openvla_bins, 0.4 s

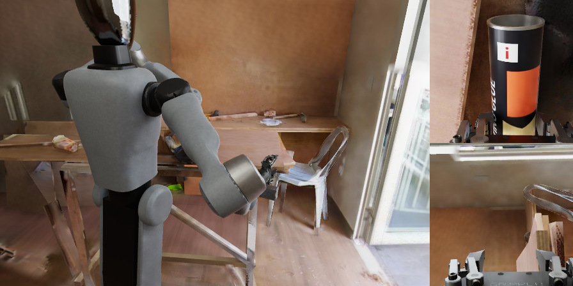R 244 79 1122, 54 -30 78, 0 93 36, 59. L -99 22 1458, 5 73 68, -100 10 -3, 47. Camera 572, -1 -93 -36

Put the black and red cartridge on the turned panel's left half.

128 128 128 128 128 128 151 138 70 105 130 140 134 76
